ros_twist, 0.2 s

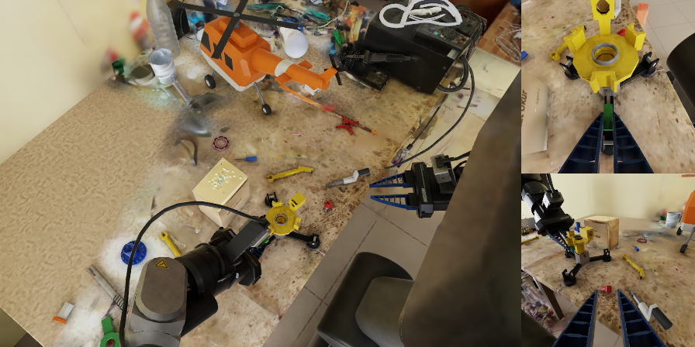R 119 -181 94, 84 48 -26, 50 -87 0, 24. L 272 51 44, -16 -74 -66, -97 24 -3, 11. Camera 156 215 733, 27 -40 -88, -82 -57 0

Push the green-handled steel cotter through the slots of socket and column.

right_twist: {linear: {x: 0.000, y: 0.000, z: 0.000}, angular: {x: 0.00, y: 0.00, z: 0.00}}
right_gripper: {position: 0.024}
left_twist: {linear: {x: -0.005, y: -0.020, z: -0.003}, angular: {x: -0.06, y: 0.04, z: 0.00}}
left_gripper: {position: 0.007}
